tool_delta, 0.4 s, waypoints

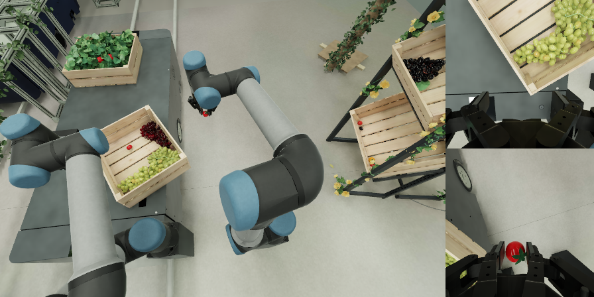R -97 729 598, 3 100 6, 97 -2 -23, 30. L -538 708 307, 2 100 0, 100 -2 8, 85. Camera 1027, -2 87 48, 100 2 0

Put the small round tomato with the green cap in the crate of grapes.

R442346530503496470471 L500500500500500500500
